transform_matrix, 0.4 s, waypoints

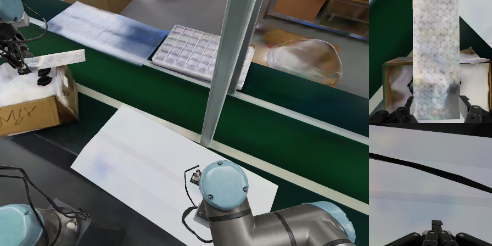R 319 -12 133, 20 3 -98, 0 100 3, 0. L 411 728 248, 0 0 -100, -75 -67 0, 69. Camera 160 9 759, 46 21 -87, 43 -90 1
right matrix: -0.979 -0.003 0.203 0.319 0.002 1.000 0.025 -0.012 -0.203 0.025 -0.979 0.133; gripper: 0.000
left matrix: 0.665 -0.747 -0.003 0.411 -0.747 -0.665 0.000 0.728 -0.002 0.003 -1.000 0.248; gripper: 0.069

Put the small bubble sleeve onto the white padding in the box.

right matrix: -0.978 -0.003 0.211 0.319 -0.001 1.000 0.008 -0.048 -0.211 0.008 -0.978 0.185
left matrix: 0.665 -0.746 -0.003 0.290 -0.746 -0.665 0.000 0.834 -0.002 0.003 -1.000 0.249; gripper: 0.029
